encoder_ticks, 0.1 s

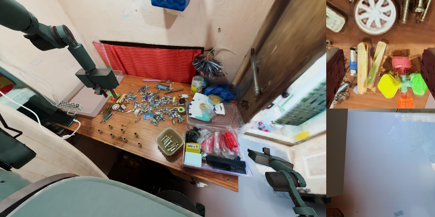R joints 118 -88 72 76 -9 -52 -158, 598 -408 -308, 58 -2 -81, 0 -100 2, 86. L joints -90 87 119 -115 -9 -49 25, 526 443 75, 0 -1 -100, -16 99 -1, 45. Base. Head 20 55. Camera 257 19 467, 53 27 -80, 32 -94 -10
3391,1043,2870,2908,1950,1458,249,86,1024,3041,3407,736,1949,1493,2337,45,0,0,2048,2275,2674

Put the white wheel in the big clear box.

3391,1043,2870,2908,1950,1458,249,86,1031,3036,3401,733,1949,1513,2333,44,0,0,2048,2275,2673
